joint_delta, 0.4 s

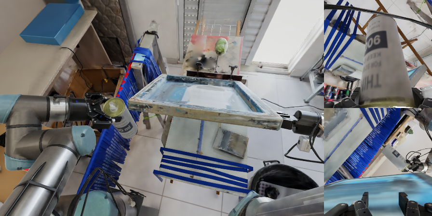R joints 51 -84 121 -51 -34 238, 407 -153 227, 11 99 -13, -68 17 71, 55. L joints 108 -119 143 -138 -135 58, 323 325 257, 49 -59 -64, 77 64 0, 84. Camera 58 16 775, 49 24 -84, 25 -96 -13

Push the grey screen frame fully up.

R523500443535513572501 L500500500500500500460
